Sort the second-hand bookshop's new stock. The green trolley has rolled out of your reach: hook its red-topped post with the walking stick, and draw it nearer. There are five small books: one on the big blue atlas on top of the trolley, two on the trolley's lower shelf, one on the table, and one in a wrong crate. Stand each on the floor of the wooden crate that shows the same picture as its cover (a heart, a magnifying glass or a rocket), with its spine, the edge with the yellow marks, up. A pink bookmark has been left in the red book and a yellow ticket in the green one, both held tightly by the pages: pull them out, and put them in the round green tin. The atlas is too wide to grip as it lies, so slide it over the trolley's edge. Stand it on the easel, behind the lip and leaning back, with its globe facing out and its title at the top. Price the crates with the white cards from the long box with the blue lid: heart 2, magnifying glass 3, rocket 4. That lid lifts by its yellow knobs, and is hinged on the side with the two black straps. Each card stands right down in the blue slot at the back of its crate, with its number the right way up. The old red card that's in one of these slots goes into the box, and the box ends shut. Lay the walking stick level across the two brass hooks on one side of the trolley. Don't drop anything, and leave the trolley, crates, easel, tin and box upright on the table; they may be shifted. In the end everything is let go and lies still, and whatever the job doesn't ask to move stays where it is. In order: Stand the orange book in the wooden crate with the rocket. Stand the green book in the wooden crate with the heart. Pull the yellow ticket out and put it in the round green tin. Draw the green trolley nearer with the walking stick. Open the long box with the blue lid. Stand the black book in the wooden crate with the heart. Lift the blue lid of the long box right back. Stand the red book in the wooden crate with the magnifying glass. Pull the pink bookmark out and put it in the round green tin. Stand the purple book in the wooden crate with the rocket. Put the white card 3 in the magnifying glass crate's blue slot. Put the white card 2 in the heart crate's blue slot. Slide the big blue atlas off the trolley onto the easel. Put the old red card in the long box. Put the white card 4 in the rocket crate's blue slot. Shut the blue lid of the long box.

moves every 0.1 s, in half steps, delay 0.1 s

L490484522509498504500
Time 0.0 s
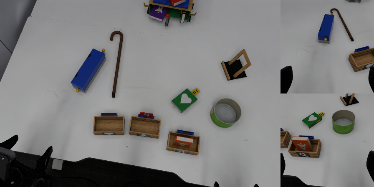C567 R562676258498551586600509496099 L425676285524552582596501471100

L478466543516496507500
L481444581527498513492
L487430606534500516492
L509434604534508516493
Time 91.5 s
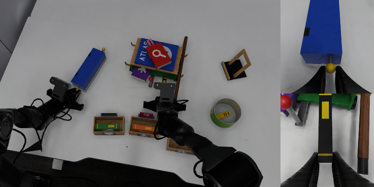C567 R520719336502578563600502494015 L438726346533565569590499457012

R503496485
R506496491
R507494497
R507494497
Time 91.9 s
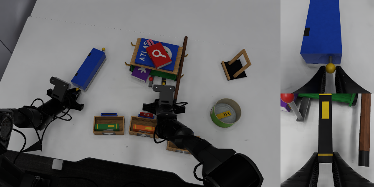C567 R520719334502578563600502494015 L438726346533565569590499457012

R507494497
R507494497
R506496497
R504498497
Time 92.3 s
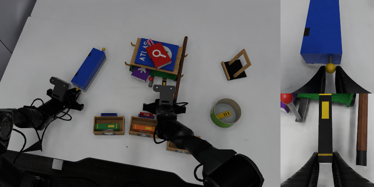C567 R520719334503578563600501493015 L438726346533565569590499457012

hold
hold
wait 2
R500484498 L498500500500500500507
R499466494
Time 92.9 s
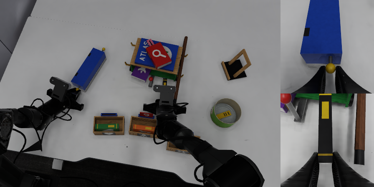C567 R521718334504577563600500493015 L438726346533565569590499457012

R496450491500498500490 L500500502500500500514
R490440492 L500500502500500500508
R474430493502486500490 L501502504500500500506
R460422495502476500490 L499506506
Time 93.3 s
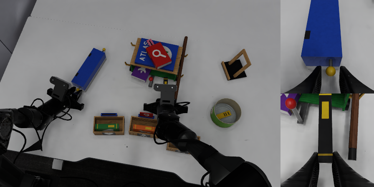C567 R521711332504578563600499494015 L439725347534563569590499456022

R461436497502476500490 L499506504
R458436494502472500490 L501508504
R455432488500470500490 L500512502
R457438490500470500490 L500512502
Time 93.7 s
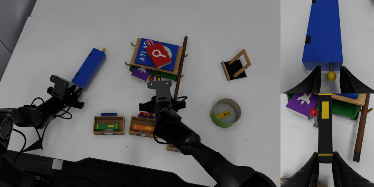C567 R515701330497577563600497508015 L439724348534562570590500456024

R453436487498466500490 L498514500
R450436481496460501490 L495516497494500501500
R445438478494454501490 L495518495492498501500
R445442476494452503490 L495518495492498501500
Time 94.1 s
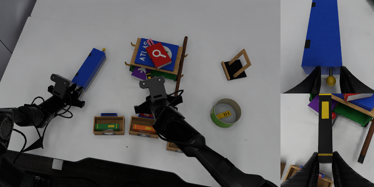C567 R509691327487579559596496527015 L440723349535561571590500456024

R445452478494452503490 L493518495492498501476
R447458477495452505490 L495516495494500501476
R448466481495452507490 L495514495494498501489
R450468485498452509490 L497514494494498501489
